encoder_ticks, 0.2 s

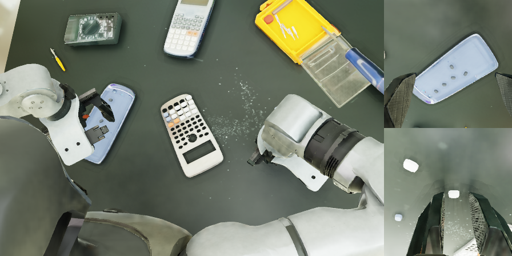R joints -50 -72 52 -27 -105 -69 -1, 210 -159 12, 12 19 -97, -81 59 2, 22. L joints -96 81 -94 -26 -2 -7 -73, 214 152 90, -1 0 -100, -50 87 1, 79. Camera 10 -214 702, 32 27 -91, 9 -96 -25
1485,1234,2637,1745,848,1266,2036,22,950,2965,981,1750,2027,1970,1213,79

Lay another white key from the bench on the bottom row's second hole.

1485,1234,2637,1745,848,1267,2036,20,950,2965,981,1750,2027,1970,1213,80
